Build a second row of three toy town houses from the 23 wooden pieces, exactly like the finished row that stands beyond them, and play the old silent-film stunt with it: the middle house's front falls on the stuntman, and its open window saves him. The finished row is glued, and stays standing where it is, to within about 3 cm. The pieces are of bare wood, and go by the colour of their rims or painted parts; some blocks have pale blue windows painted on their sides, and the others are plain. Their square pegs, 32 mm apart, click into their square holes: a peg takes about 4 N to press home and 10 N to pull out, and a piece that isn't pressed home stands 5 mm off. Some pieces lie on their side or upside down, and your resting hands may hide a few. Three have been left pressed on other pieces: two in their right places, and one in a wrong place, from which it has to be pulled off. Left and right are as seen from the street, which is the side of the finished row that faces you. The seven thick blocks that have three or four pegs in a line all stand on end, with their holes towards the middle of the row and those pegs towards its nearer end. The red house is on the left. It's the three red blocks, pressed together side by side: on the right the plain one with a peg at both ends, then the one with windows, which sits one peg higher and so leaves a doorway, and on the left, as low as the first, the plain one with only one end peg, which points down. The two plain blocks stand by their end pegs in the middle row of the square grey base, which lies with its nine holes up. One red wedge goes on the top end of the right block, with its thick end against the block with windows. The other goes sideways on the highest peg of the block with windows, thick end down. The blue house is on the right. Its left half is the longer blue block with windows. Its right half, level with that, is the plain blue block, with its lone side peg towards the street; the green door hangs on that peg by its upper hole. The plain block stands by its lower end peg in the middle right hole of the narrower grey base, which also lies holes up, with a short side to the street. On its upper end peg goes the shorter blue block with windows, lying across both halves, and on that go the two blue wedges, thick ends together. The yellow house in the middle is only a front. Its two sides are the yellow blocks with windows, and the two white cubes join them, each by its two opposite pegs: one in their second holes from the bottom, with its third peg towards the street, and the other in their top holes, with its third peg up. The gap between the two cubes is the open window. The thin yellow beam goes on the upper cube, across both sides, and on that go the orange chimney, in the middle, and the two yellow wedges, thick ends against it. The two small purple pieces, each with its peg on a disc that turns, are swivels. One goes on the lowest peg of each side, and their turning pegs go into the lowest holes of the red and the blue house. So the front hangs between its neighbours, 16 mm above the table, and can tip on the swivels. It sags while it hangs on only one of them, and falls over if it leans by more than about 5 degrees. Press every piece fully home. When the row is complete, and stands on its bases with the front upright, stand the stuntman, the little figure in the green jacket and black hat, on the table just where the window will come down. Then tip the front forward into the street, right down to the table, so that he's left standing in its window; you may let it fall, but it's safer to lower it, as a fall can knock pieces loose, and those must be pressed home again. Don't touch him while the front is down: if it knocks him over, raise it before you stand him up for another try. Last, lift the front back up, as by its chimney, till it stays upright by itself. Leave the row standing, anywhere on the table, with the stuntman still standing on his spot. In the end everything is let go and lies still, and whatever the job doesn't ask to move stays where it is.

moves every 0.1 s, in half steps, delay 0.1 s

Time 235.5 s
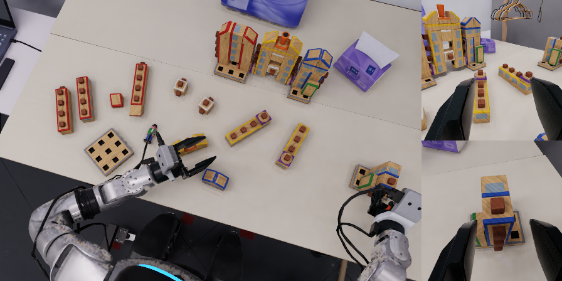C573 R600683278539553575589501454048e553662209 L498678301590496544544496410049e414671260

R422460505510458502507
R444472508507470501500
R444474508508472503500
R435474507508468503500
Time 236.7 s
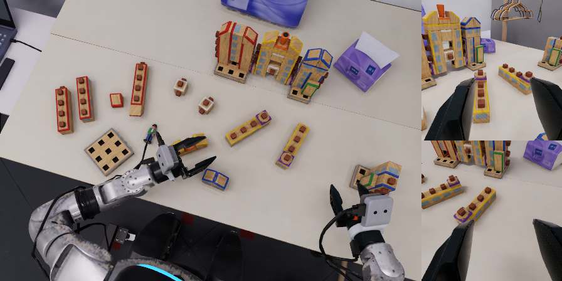C573 R567671279489544589599506509054e553660198 L498678301590496544544496410049e414671260

R431502505506466504500
R445504502505472502500
R443512501505472502500
R434516501505468502500
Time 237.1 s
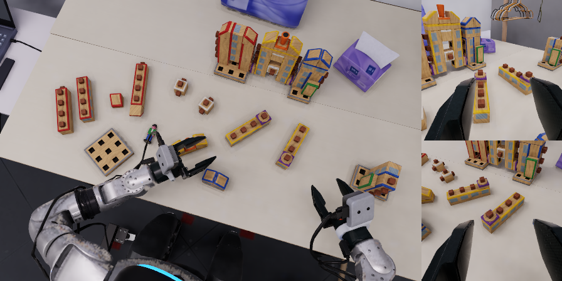C573 R556671280472540587596507527054e553661198 L498678301590496544544496410049e414671260

R447514501505474502500
R447522501504472500500
R439528503505468502500
R453524503504474500500
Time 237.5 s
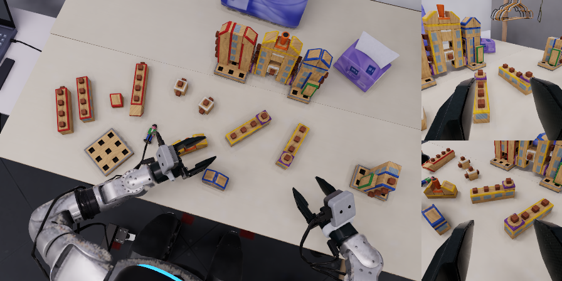C573 R546673280456537582589507544054e552663199 L498678301590496544544496410049e414671260

R452530501504472500500
R443538501505468502500
R454532502504474503500
R454536502504472500500
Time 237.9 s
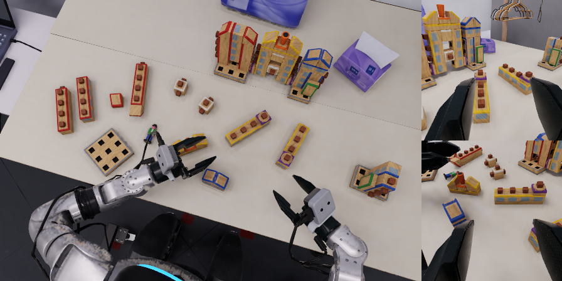C573 R536678281441533574579507560054e551666202 L498678301590496544544496410049e414671260

R445542500504466500500
R453536501504474500500
R453540499503472501500
R445544500504466500500
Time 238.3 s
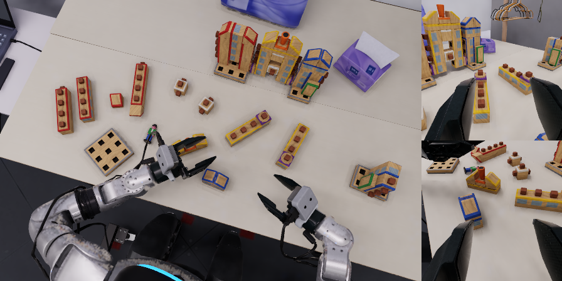C573 R527684281429531563568505573054e549670206 L498678301590496544544496410049e414671260

R456536501503474501500
R460536500502476499500
R459532498503474501500
R458532501504474500500
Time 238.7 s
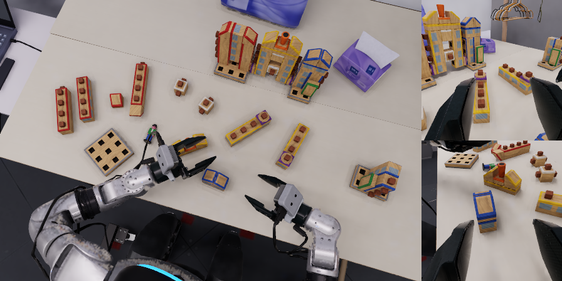C573 R519689281419529552555503584054e546673211 L498678301590496544544496410049e414671260

R470528499503480501500
R475524499502484499500
R476520501500488500500
R479518502500490500500
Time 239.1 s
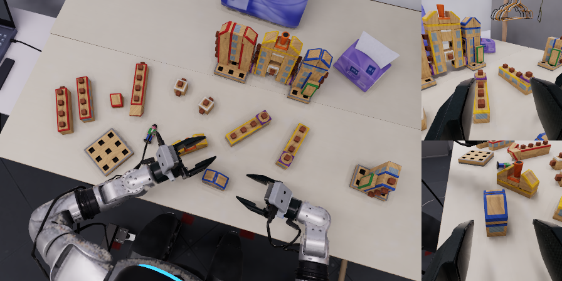C573 R514693281414528543545502589054e544674216 L498678301590496544544496410049e414671260

R479514502500490500500
R481514503500490500500
R480512501501490502500
R480514501501490502500
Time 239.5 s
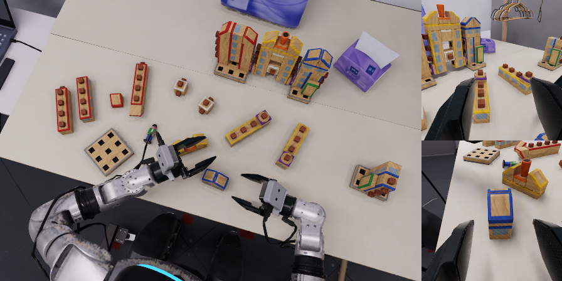C573 R512695281412527539540501591054e543675218 L498678301590496544544496410049e414671260

R483510502502492499500e502494513
R489508501e504492509
R491502500
R491500500
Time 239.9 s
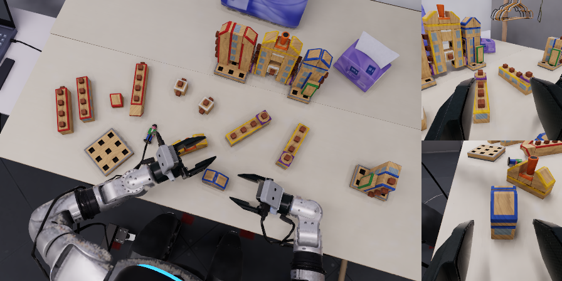C573 R510697281411529535537500593054e543674220 L498678301590496544544496410049e414671260

R492498502
R494498501
R494498501
R496498502
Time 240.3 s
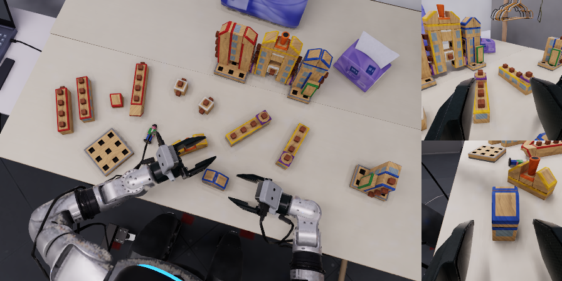C573 R510697281411528535537501593054e543674220 L498678301590496544544496410049e414671260

hold
hold
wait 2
R487514509
R472526516499502503500
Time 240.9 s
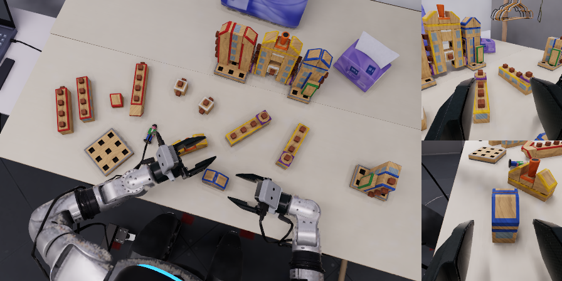C573 R509697282410527535536501593054e542675221 L498678301590496544544496410049e414671260

R462538523
R460546524498504496500
R463544520
R467540514
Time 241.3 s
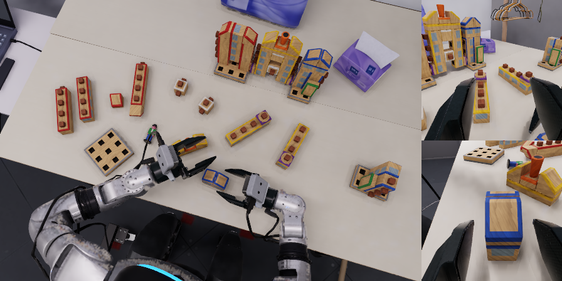C573 R502702286410525536538502592054e537677225 L498678301590496544544496410049e414671260

R474530511
R479526508
R490518503501498497460
R495512498501498497460
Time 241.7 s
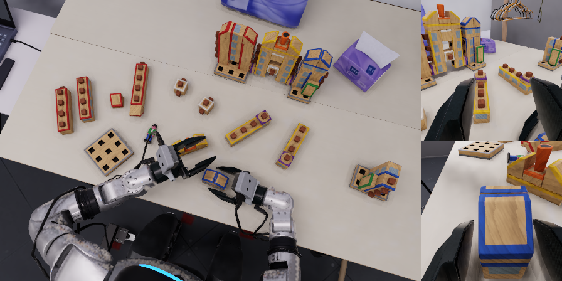C573 R497706288411526537539502592048e534678228 L498678301590496544544496410049e414671260

R498506496501498497460
R498504496498498496469
R498504496498498496469
R498504496499498498469
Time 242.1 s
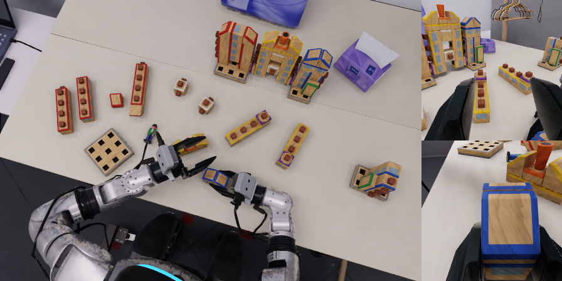C573 R497707288411526537539501592031e533678228 L498678301590496544544496410049e414671260

R498496496
R498488496
R499474498
R498462501
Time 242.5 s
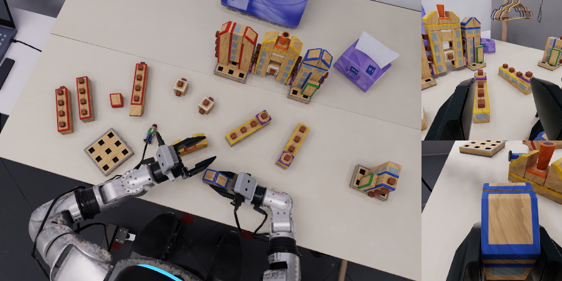C573 R497706288411527536538501593031e534678227 L498678301590496544544496410049e414671260

R517450503501512502490
R538444504501524502490
R558448505502532504490
R568452507503534505490
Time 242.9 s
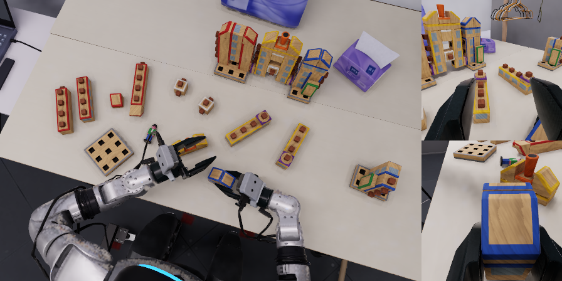C573 R502700287415529544546501589031e539677221 L498678301590496544544496410049e414671260

R562462508503530505490
R566464508504530503490
R572466507504532503490
R572468505504530503490
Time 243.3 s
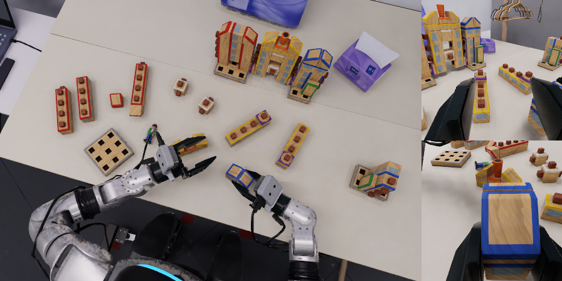C573 R514695288424529559562501579031e543676214 L498678301590496544544496410049e414671260

R572466507504532503490
R579466506503534501490
R576470505503532501490
R578470504504532503490
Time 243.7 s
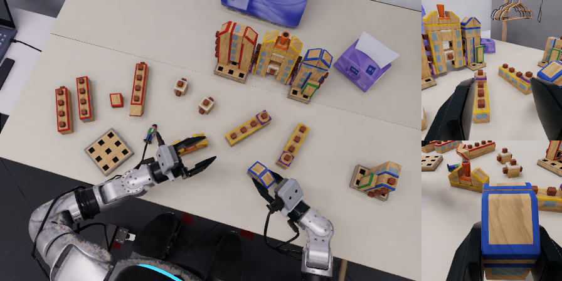C573 R526692289437529572576501566031e545674209 L498678301590496544544496410049e414671260

R581468502504532503490
R577470502503532501490
R579470502503532501490
R583470502503534501490
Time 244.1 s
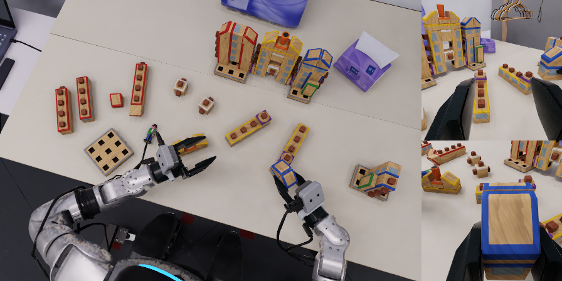C573 R539688289451528583586501551031e547672206 L498678301590496544544496410049e414671260

R580470501503532501490
R582472500501532502490
R586472498501534502490
R583474497500534500490
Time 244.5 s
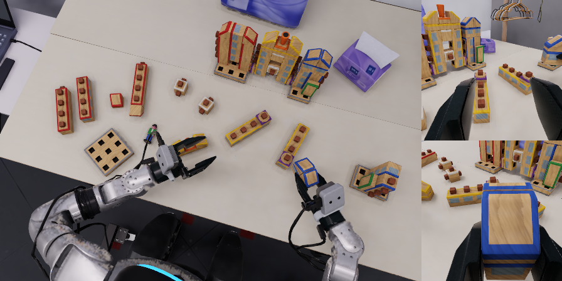C573 R552685289467528590594501534031e548670204 L498678301590496544544496410049e414671260

R583472497502534499490
R588470497502534499490
R583470497503532501490
R585470496503534501490
